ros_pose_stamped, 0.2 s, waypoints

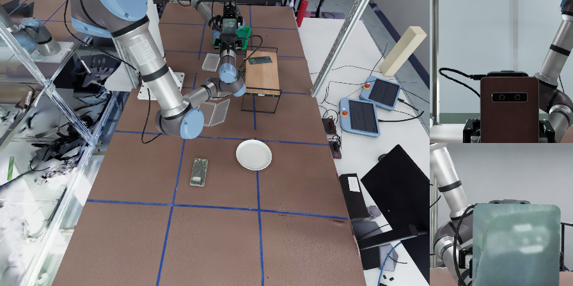R 417 12 349, 0 100 -1, 100 0 1, 68. L 415 79 366, 1 -100 1, -100 -1 0, 88. Camera 418 -1109 991, -3 56 -83, 100 7 1
right_pose: {position: {x: 0.4168, y: 0.0118, z: 0.3491}, orientation: {x: -0.498, y: -0.504, z: -0.500, w: 0.498}}
right_gripper: {position: 0.0681}
left_pose: {position: {x: 0.4155, y: 0.0786, z: 0.3662}, orientation: {x: 0.500, y: -0.496, z: 0.504, w: 0.500}}
left_gripper: {position: 0.0876}

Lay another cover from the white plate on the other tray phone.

right_pose: {position: {x: 0.4161, y: 0.0127, z: 0.3491}, orientation: {x: -0.499, y: -0.503, z: -0.498, w: 0.500}}
right_gripper: {position: 0.0507}
left_pose: {position: {x: 0.4167, y: 0.0327, z: 0.3818}, orientation: {x: 0.501, y: -0.498, z: 0.503, w: 0.498}}
left_gripper: {position: 0.0873}
